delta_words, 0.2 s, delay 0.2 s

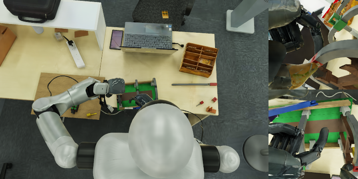R -8 1165 293, -49 86 -15, -45 -10 89, 55, tips 24 100 131, 18 160 138, 2 107 74, -19 110 78, -39 109 74. L -93 1154 401, -4 86 51, -99 2 -11, 13, tips 56 -117 111, 55 -137 127, 28 -105 67, 7 -114 72, -12 -119 68. Camera 1323, 0 94 33, 100 0 0

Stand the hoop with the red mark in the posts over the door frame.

R right 0 open 5t500500500i500499500 L right 1 down 9 tipaway 0 close 13t500500500
